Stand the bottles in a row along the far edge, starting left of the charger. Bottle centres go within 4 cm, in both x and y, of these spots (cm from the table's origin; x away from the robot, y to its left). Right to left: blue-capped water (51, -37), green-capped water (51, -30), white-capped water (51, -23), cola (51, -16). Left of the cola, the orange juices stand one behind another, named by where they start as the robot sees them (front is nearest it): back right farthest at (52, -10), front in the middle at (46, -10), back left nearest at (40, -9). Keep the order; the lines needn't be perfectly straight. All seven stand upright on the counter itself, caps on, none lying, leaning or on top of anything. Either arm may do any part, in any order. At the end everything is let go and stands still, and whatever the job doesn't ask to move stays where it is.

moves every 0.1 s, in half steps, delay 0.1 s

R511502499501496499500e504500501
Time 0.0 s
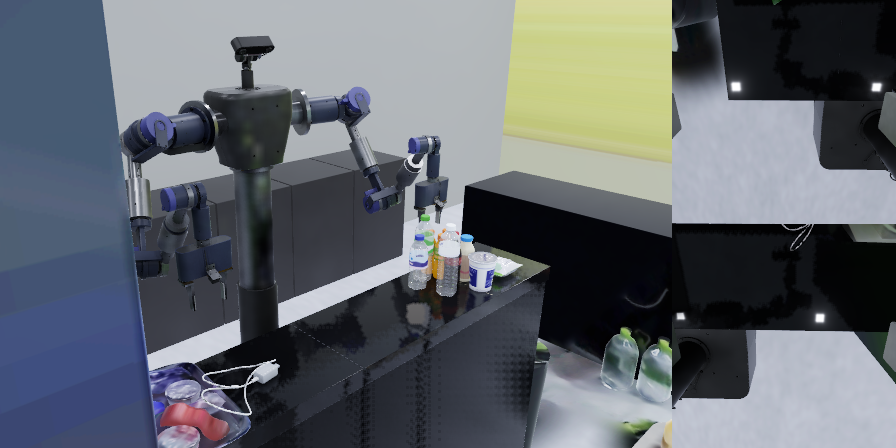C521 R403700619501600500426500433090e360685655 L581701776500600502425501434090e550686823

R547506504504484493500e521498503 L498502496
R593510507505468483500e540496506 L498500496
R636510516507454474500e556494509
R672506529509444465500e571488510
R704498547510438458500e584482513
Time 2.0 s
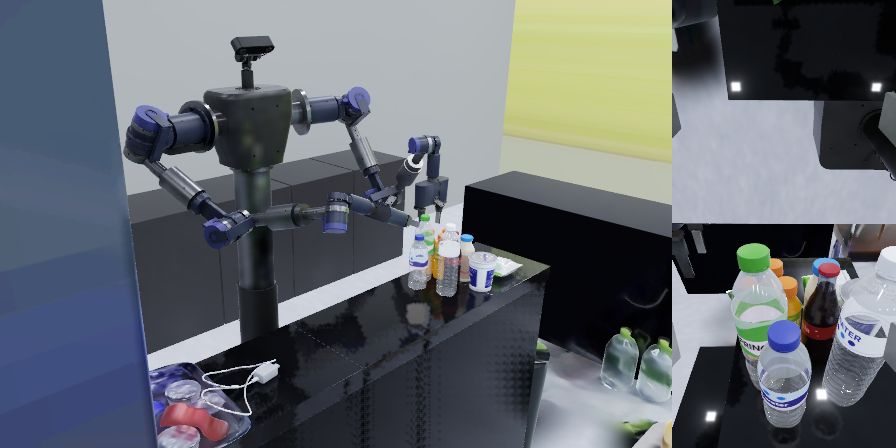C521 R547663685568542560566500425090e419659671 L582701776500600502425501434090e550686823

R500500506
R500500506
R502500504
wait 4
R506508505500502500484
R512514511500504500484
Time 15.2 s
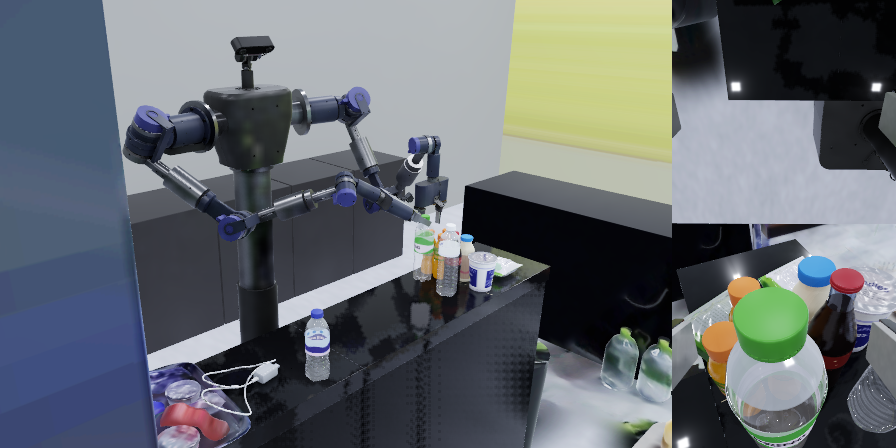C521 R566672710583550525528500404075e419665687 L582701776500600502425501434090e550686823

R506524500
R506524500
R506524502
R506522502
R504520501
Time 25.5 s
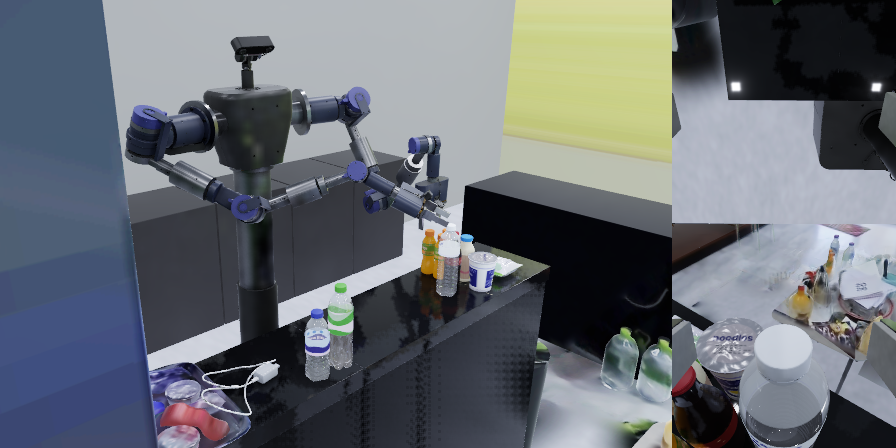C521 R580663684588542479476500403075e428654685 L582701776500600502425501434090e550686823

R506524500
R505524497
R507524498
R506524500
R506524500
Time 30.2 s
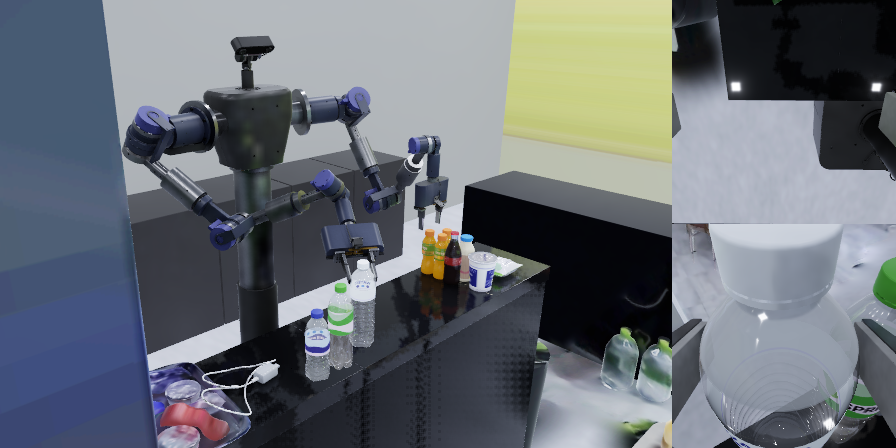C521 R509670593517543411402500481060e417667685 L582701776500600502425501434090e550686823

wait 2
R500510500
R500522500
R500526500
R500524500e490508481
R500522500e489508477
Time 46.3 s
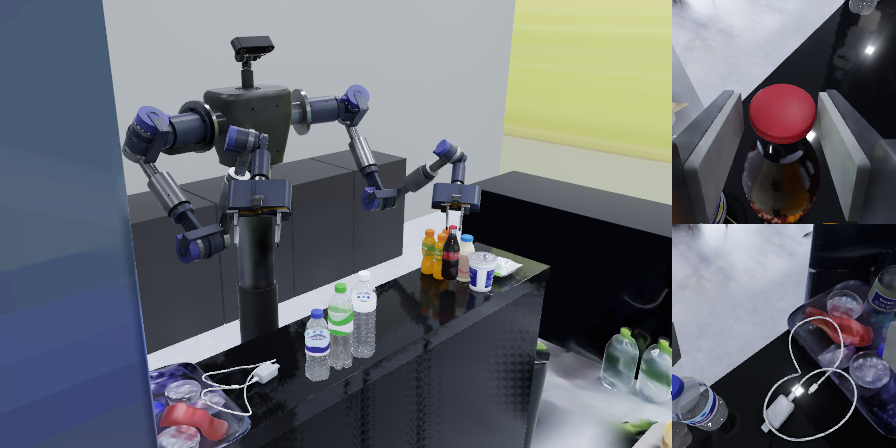C521 R444638576502557418400500498089e403668658 L587674697479550416403499523033e545683805

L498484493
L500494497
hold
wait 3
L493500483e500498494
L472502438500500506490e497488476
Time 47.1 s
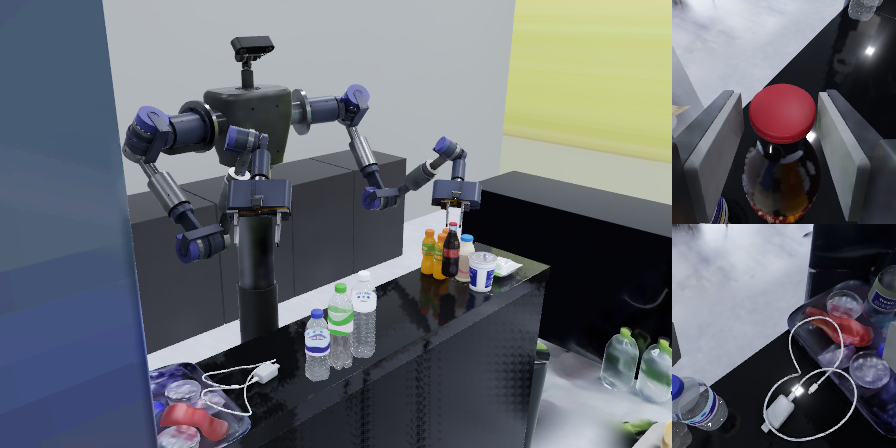C521 R444638576502557418400500498089e403668658 L586671695480550416403499523033e545681802

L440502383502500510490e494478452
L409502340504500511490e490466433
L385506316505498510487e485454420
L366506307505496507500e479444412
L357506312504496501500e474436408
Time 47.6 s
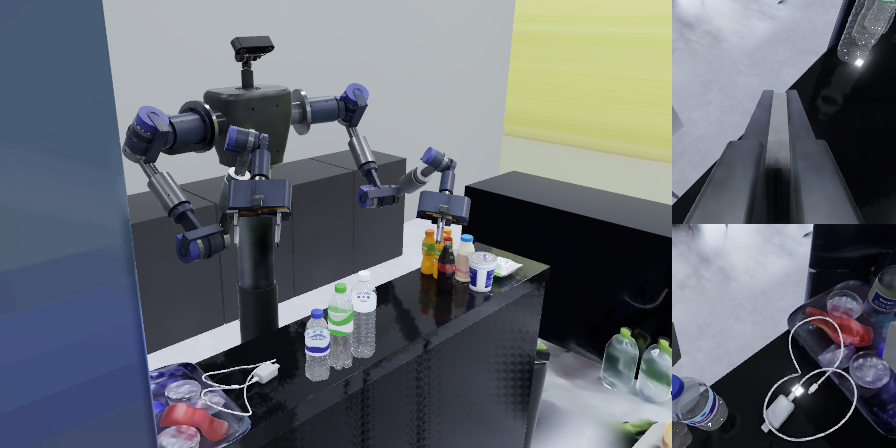C521 R444638576502557418400500498089e403668658 L565672657477550417403489521000e543674789

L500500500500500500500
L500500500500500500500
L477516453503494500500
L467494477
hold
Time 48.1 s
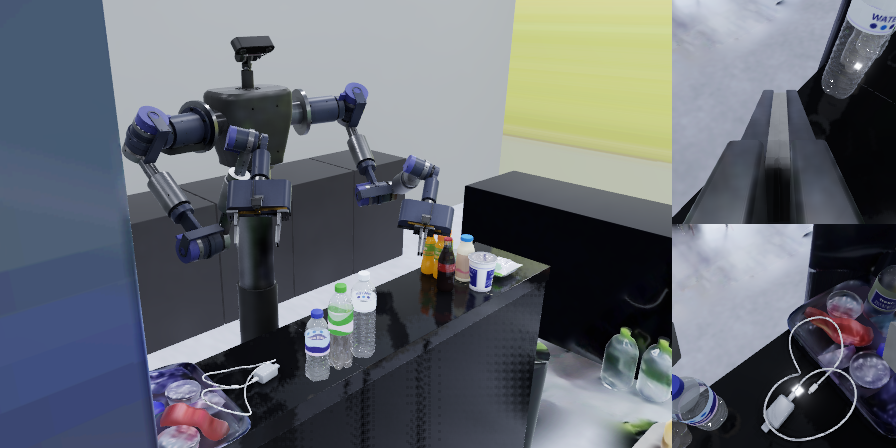C521 R444638576502557418400500498089e403668658 L552672641478551417403488519000e541668781

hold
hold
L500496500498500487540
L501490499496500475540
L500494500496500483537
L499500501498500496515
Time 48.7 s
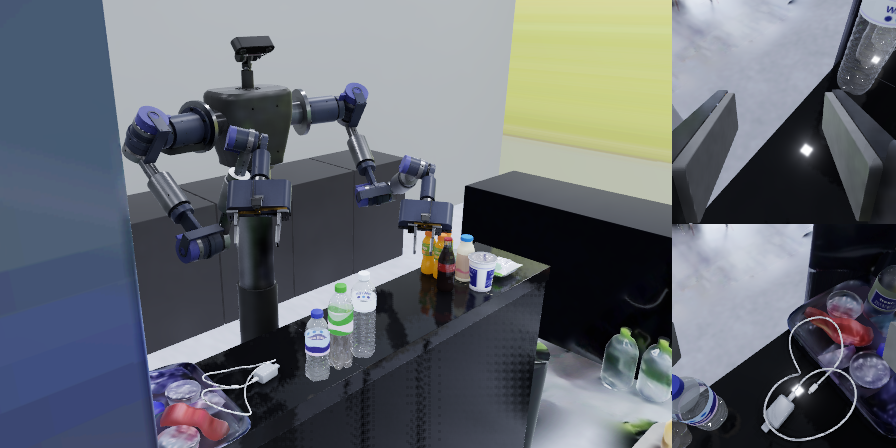C521 R444638576502557418400500498089e403668658 L553672641483551416402499518044e541669781

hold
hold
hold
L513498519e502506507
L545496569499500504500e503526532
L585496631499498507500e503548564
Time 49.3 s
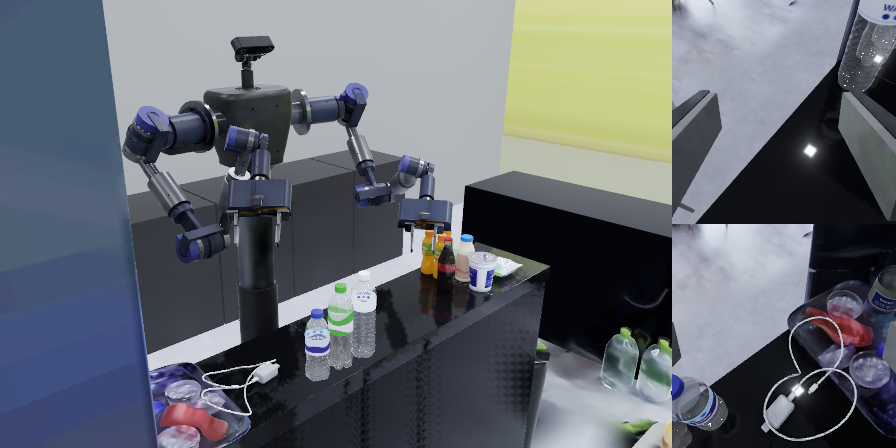C521 R444638576502557418400500498089e403668658 L555671645483551415402499519053e540671784

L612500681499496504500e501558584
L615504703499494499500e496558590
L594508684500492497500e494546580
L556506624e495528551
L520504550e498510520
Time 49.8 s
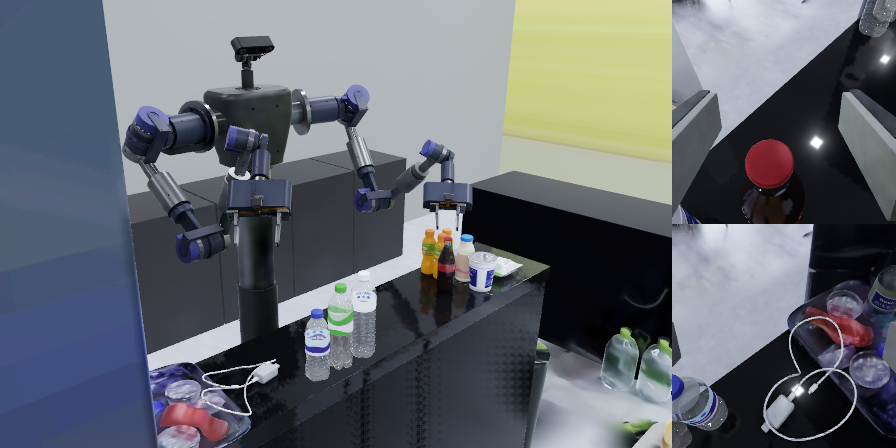C521 R444638576502557418400500498089e403668658 L582671693487550414401499514053e540684803

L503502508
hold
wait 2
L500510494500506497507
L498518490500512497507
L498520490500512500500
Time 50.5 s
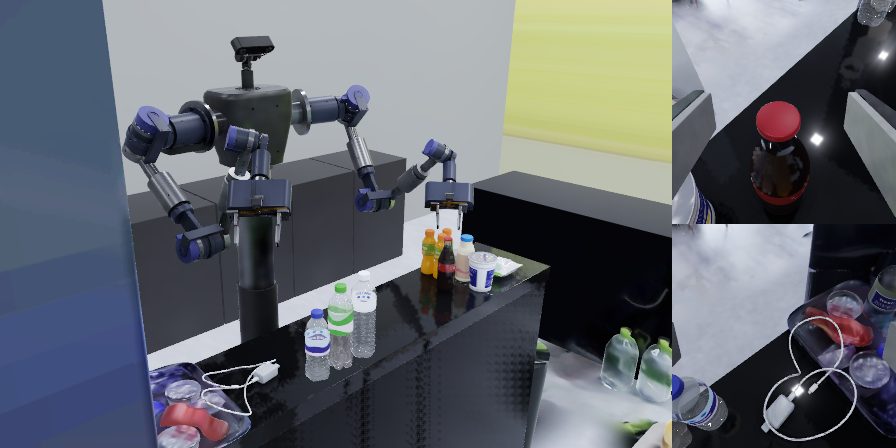C521 R444638576502557418400500498089e403668658 L582673693483550415402500519059e541685805

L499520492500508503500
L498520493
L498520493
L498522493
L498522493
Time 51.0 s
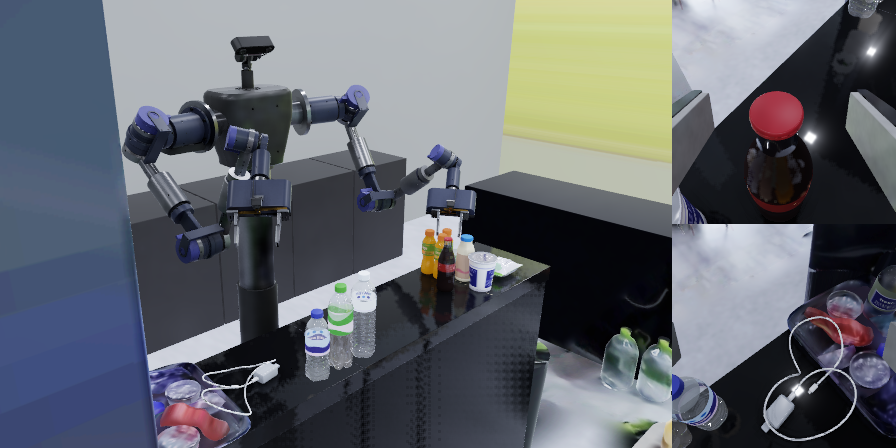C521 R444638576502557418400500498089e403668658 L582678691480550416403500523059e542684805

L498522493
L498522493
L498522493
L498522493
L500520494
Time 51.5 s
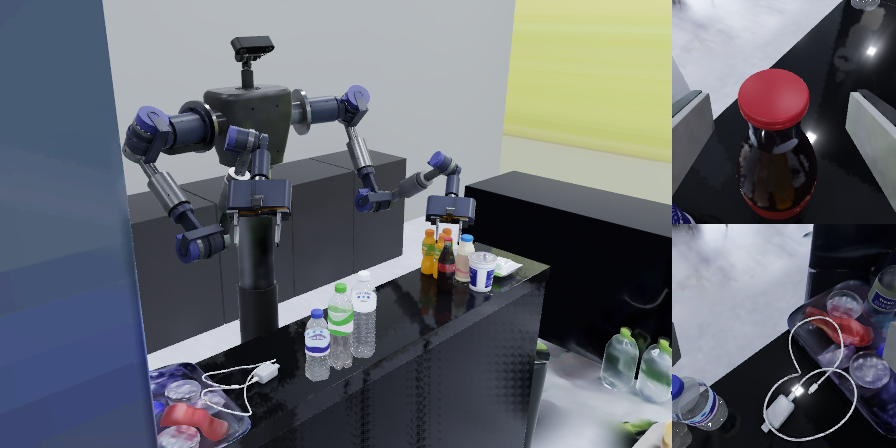C521 R444638576502557418400500498089e403668658 L581684689480550416403500523059e540685806

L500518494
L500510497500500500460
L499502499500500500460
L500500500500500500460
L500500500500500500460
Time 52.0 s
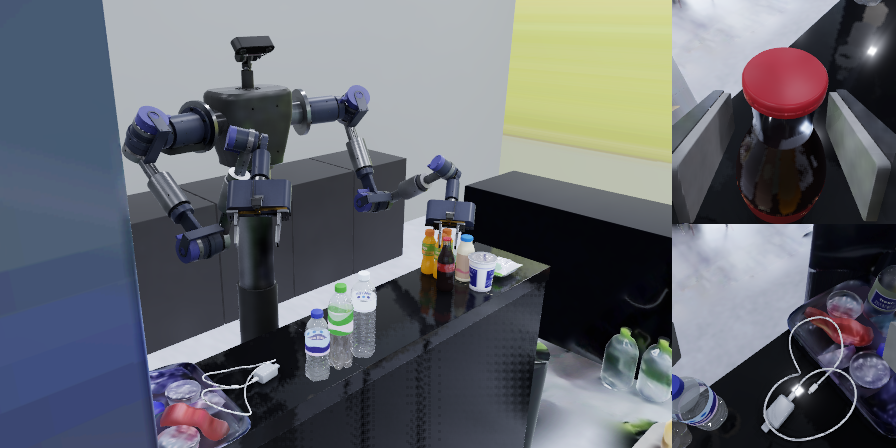C521 R444638576502557418400500498089e403668658 L581686688480550415403500523041e539686806

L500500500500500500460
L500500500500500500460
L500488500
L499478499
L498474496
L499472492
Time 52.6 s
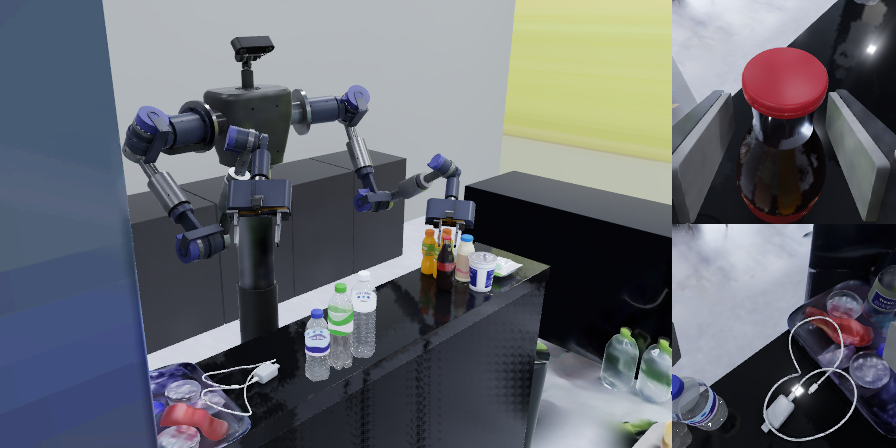C521 R444638576502557418400500498089e403668658 L581685688480550416403499523041e539685805

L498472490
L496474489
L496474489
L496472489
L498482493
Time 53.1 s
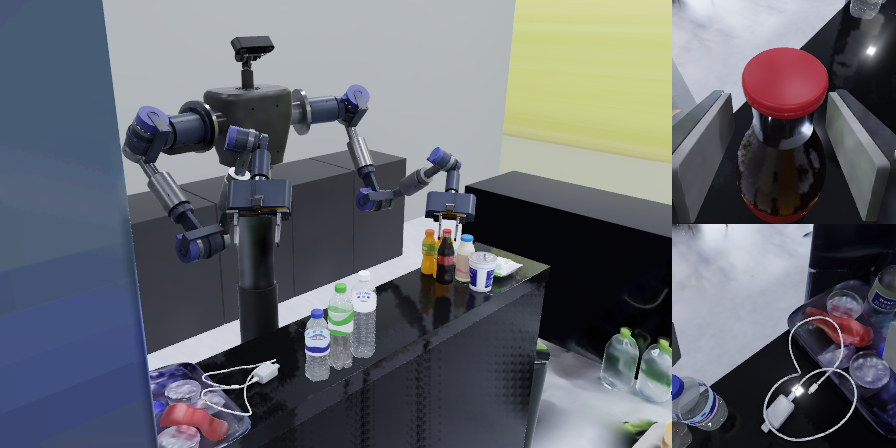C521 R444638576502557418400500498089e403668658 L580677685480550416403499523041e541683802

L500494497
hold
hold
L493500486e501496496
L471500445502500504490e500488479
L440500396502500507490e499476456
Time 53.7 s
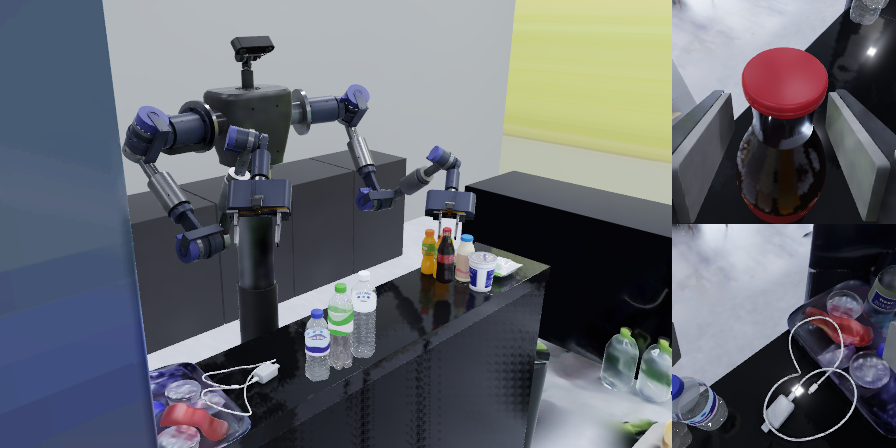C521 R444638576502557418400500498089e403668658 L579677682480550416403498522041e541681799

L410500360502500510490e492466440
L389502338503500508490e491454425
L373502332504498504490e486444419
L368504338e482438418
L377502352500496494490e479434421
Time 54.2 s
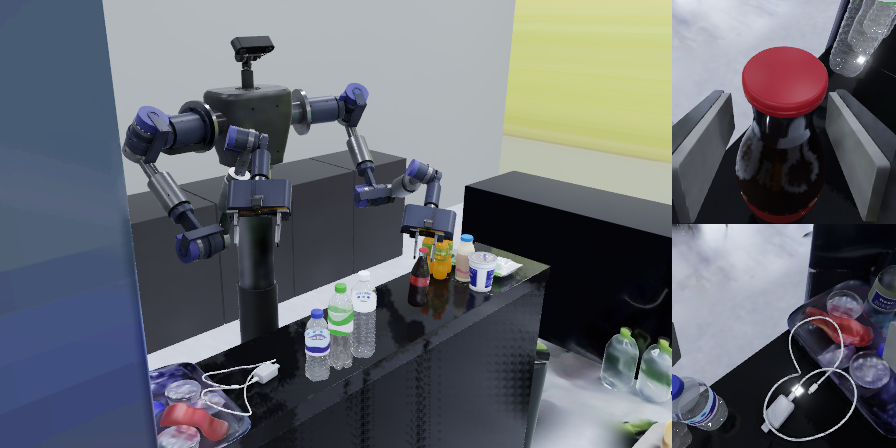C521 R444638576502557418400500498089e403668658 L551679642478552417403491520041e539670782

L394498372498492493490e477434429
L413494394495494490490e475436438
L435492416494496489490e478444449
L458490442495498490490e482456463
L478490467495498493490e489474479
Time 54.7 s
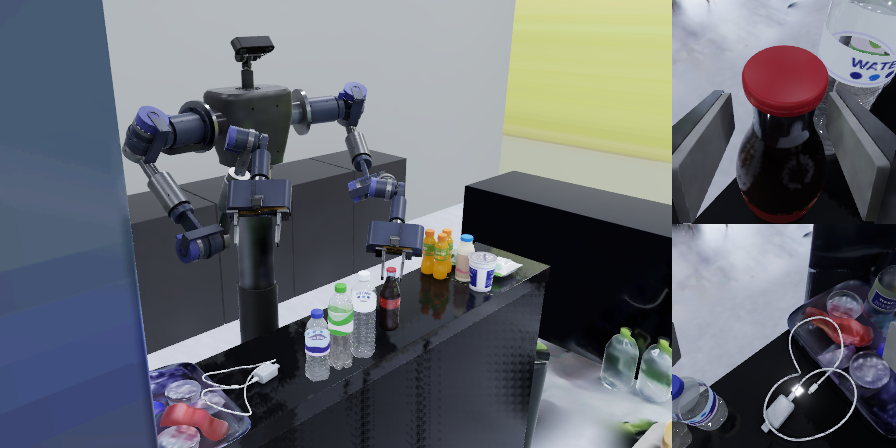C521 R444638576502557418400500498089e403668658 L527679612486551415401497515041e533655766

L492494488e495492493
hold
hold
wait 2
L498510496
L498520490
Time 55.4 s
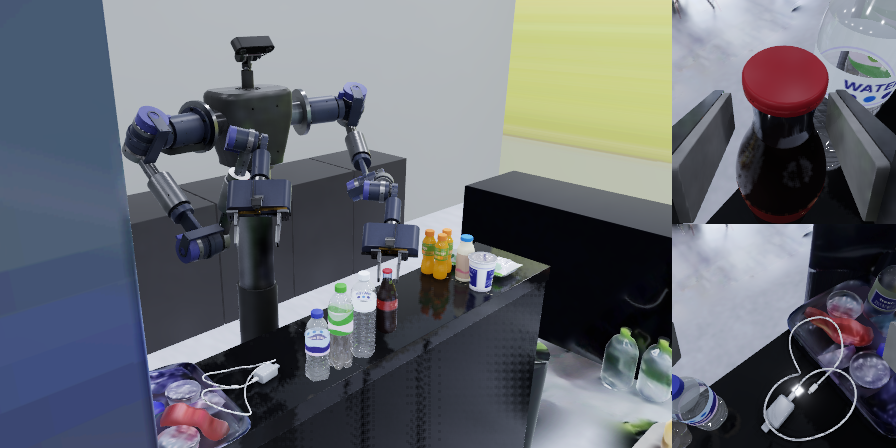C521 R444638576502557418400500498089e403668658 L526679609487550414401500514041e532652764

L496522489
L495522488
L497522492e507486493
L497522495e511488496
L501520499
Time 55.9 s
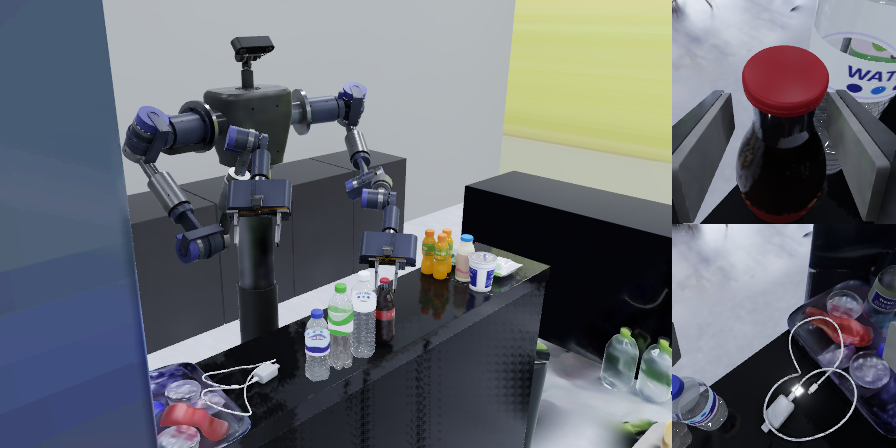C521 R444638576502557418400500498089e403668658 L524685607487550414401499515041e531650762

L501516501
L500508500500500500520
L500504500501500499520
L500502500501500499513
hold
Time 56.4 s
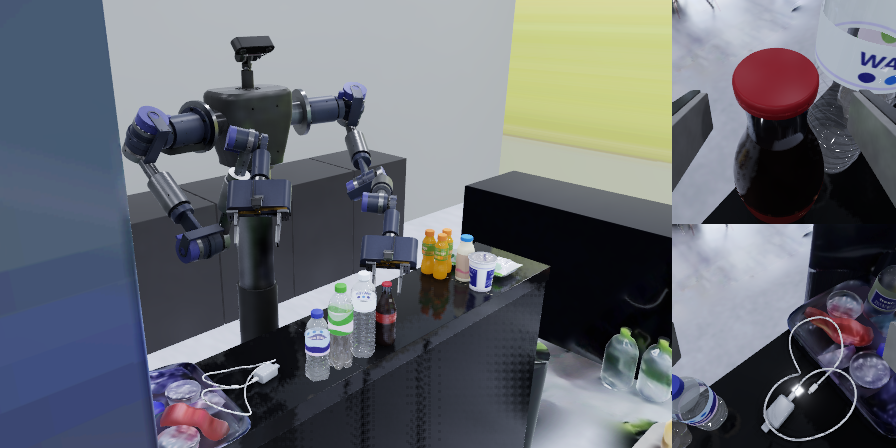C521 R444638576502557418400500498089e403668658 L524686606487549414401500514061e531650762

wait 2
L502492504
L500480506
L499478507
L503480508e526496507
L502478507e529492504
